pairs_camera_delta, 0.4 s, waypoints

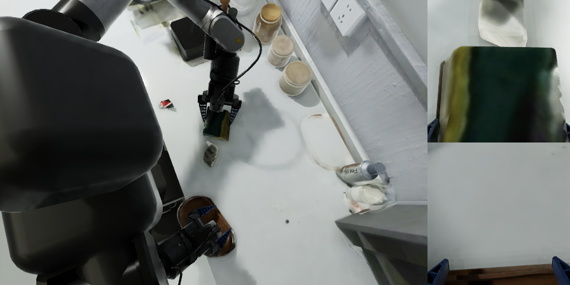R 20 242 755, 65 -28 71, 56 80 -20, 79. L 12 -76 849, -10 85 51, -99 -14 3, 84. Camera 825, 0 -25 -97

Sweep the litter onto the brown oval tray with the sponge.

R: position x=+0 y=+0 z=-2 grip=-1 | L: position x=-2 y=+0 z=+1 rotation rx=-0.1 ry=-0.4 rz=-0.2 grip=-41
